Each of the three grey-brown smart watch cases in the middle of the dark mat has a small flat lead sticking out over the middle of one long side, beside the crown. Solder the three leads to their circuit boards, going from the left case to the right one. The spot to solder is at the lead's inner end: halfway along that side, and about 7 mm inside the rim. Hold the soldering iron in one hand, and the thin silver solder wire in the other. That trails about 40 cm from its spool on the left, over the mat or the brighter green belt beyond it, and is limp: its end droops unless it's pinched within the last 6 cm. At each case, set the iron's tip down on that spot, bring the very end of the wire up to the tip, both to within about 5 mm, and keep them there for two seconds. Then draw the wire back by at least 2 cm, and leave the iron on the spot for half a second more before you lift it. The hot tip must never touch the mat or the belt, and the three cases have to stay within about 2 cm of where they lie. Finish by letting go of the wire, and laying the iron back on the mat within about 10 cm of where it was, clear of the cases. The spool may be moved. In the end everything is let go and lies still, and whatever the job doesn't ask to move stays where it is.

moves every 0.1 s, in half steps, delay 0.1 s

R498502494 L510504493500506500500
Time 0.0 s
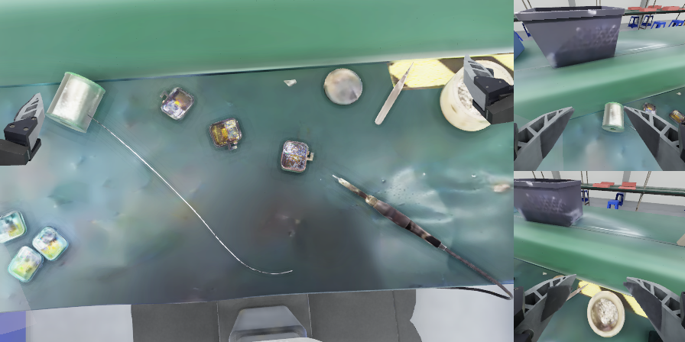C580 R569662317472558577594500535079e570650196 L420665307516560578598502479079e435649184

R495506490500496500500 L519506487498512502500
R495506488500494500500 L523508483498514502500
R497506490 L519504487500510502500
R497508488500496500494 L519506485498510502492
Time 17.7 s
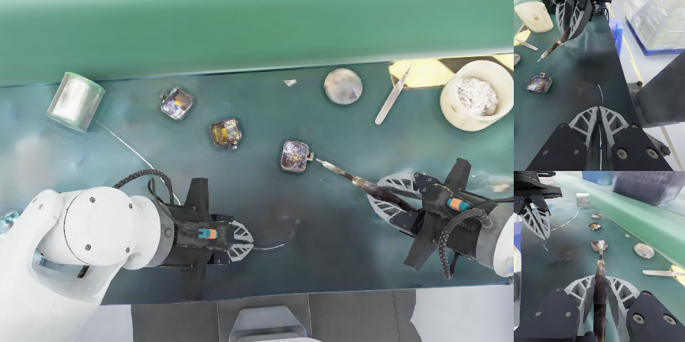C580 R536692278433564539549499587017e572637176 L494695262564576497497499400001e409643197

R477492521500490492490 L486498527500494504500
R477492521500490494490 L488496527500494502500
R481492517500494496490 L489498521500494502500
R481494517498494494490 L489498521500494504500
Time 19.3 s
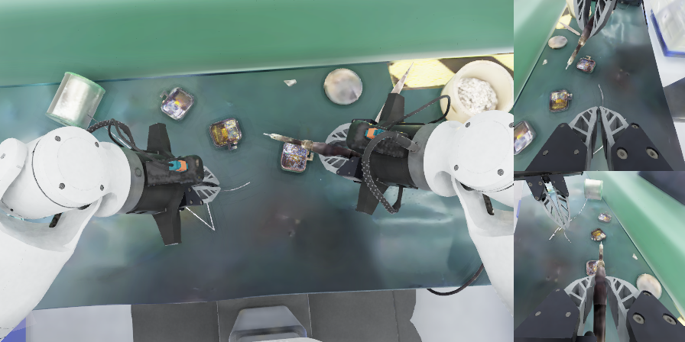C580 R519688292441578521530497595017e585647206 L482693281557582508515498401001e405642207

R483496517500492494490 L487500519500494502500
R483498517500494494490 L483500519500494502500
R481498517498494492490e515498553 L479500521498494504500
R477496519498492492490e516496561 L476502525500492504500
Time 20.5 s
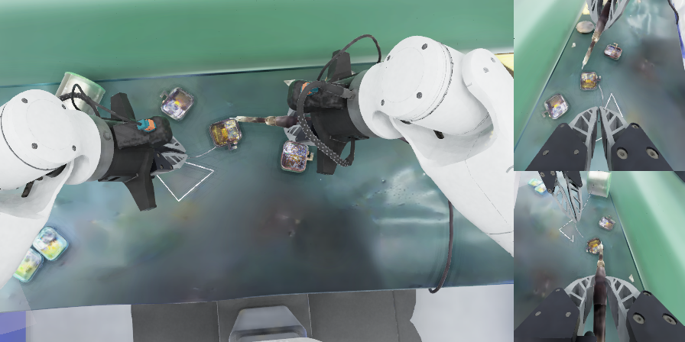C580 R507686301450586510516497599017e587647236 L470693292551585513528498404001e402640213

R475498521500496494490 L475502521500492504500
R475498521500496496490 L475502521500492504500
R481498515e498488538 L481502517500494502500
R481498515500496496490e499486542 L479502517500494502500
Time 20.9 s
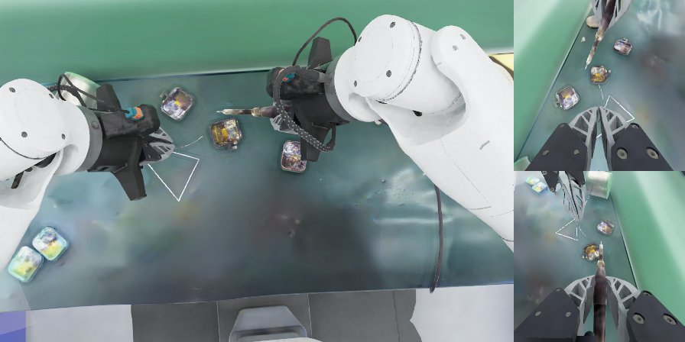C580 R502685304452587508513498599017e585647244 L466693296548586515532499405001e402640214

R483502519500494492490 L475504517500494504500
R477500521500494494490 L473504518500494504500
R475498521500496496490 L473504518498492504500
R477498519498496496490 L473502516498492502500
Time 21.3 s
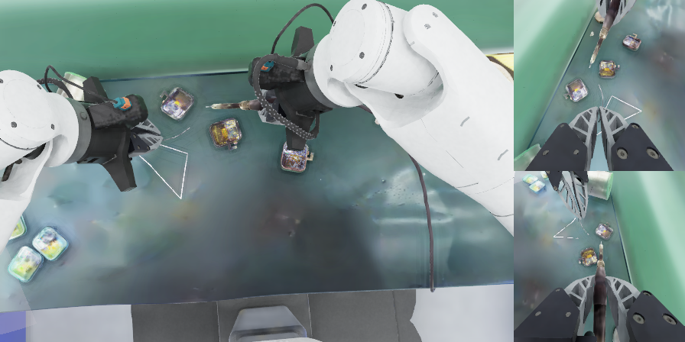C580 R498686307455589506510498600017e583645252 L461694299546587517536499407001e401640215

R479498517498496496490e489484541 L477502517500494502500
R481500517500496496490e492482540 L479504515
R491500513 L487502509
R489500509502498496490 L488502507500496502500
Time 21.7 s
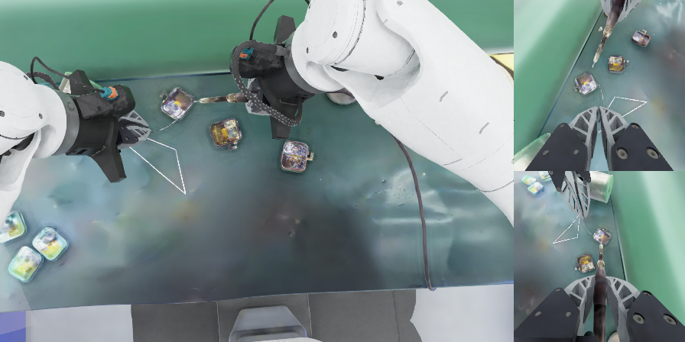C580 R494685309457590504507499600017e580643258 L457694301544588518539499408001e401639216

R487502509 L485502509
R485502509500496496490 L481502511500496502500e492492506
R487502509e492484528 L483502511500496502500e492492506
R487500511e496484526 L485504509500496504500
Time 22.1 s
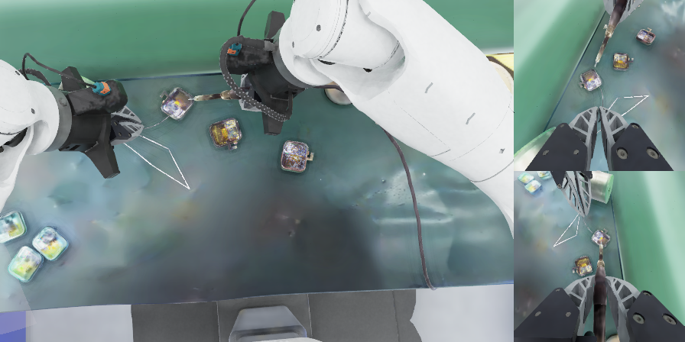C580 R492685310458591503505499600017e578642261 L454694303543588518541499409001e400638216

R493500512500498496490 L490504507
R493500510 L490504505
R491500509 L490504505500496502500
R492502508500498498490 L490502507
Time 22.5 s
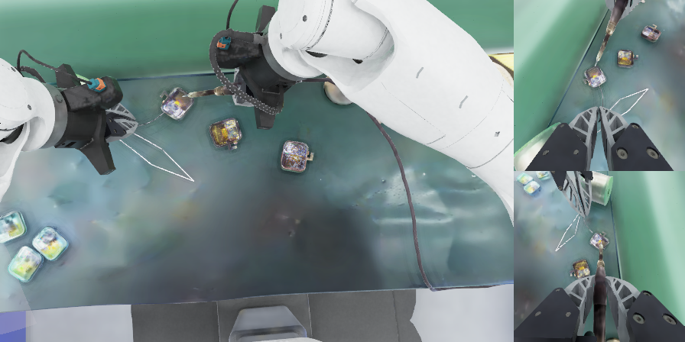C580 R490685312460591502504499600017e577639265 L453695304541589519542499409001e399638217

R492502508 L490502507
R492500508500498498490 L490502507
R492502508e497486520 L490502505500498502500
R492502508500498496490e497484520 L490502505
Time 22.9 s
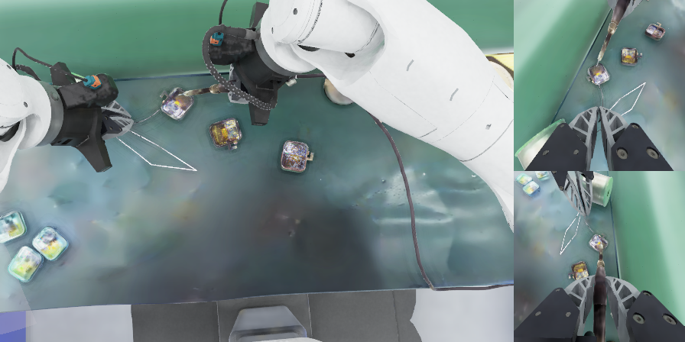C580 R488685313460592501503500600017e575639267 L451695305541589519543500410001e399638217

R497502510502498494490 L490502507500496500500
R492500508 L490502507
R492500508500498498490 L490502505500498502500
R494502508 L492502506
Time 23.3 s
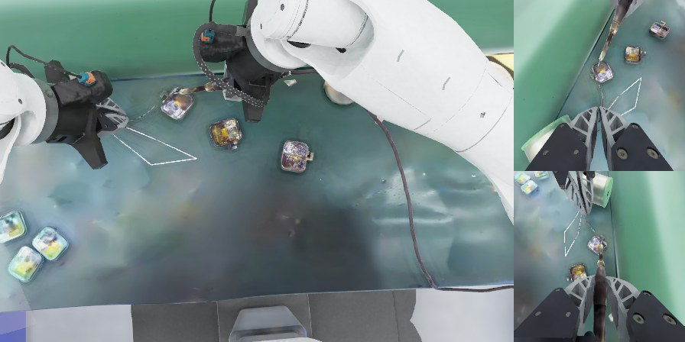C580 R487685314462592501502500600017e574637270 L449695306540589520545500411001e399638217

R498500506 L496500504
hold
hold
hold
